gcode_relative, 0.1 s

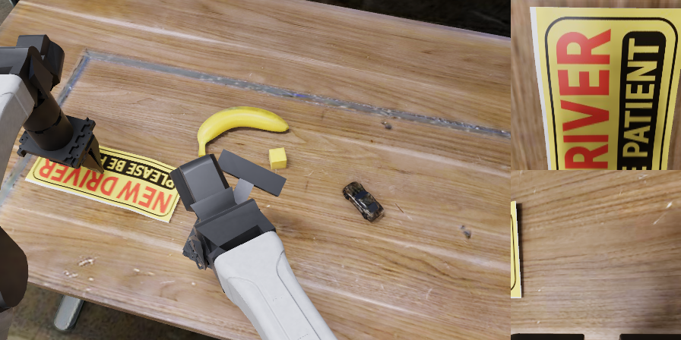R 395 126 50, 40 21 -89, -10 -96 -27, 0. L 496 347 45, 6 1 -100, 100 -5 6, 0. Camera 161 -11 750, 49 13 -86, 25 -97 0

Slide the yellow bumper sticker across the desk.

T1 G91 G1 X0.0 Y0.6 Z0.2
T2 G91 G1 X-0.4 Y-0.3 Z-0.4
